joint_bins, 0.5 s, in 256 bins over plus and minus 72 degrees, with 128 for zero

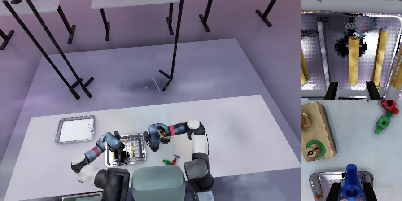R joints -90 -36 75 -108 -72 87 94, 270 -9 182, 0 -2 -100, -100 -1 0, 29. L joints -42 68 -48 -103 60 69 -139, 300 297 68, 0 0 -100, -7 100 0, 35. Camera -94 23 1422, 53 -3 -85, -9 -100 -2

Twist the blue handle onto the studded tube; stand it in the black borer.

128 128 128 128 128 128 128 0 130 119 124 142 123 120 133 204
